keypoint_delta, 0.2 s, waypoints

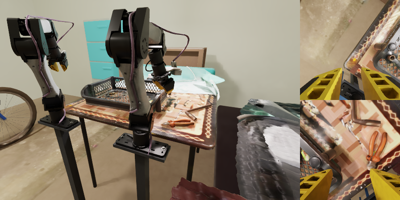R 70 219 685, 29 94 16, 43 3 -90, 61. L -527 153 880, -6 93 36, 98 -1 20, 31. Camera 373, 0 37 93, 100 1 0

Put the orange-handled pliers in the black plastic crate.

R532510475465507496463511472 L500500500504500501496500499
